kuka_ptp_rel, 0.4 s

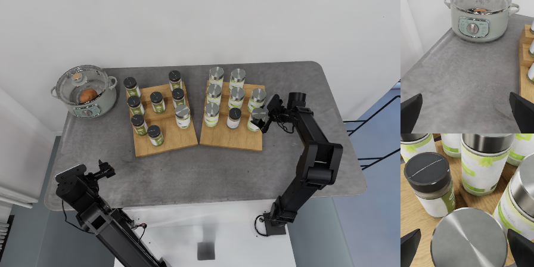R joints -12 100 71 -30 -44 -52, 424 -270 123, 47 60 -65, 79 -62 1, 86. L joints 44 21 43 -50 18 8, 175 386 232, 79 36 -50, 42 -91 0, 85. Camera -97 15 976, 46 -3 -89, -6 -100 0

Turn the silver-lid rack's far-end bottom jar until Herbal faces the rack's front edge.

R: PTP_REL {A1 -0.04, A2 -0.12, A3 -0.08, A4 -0.08, A5 0.06, A6 0.00}
R: GRIP(86.0)
L: GRIP(84.8)
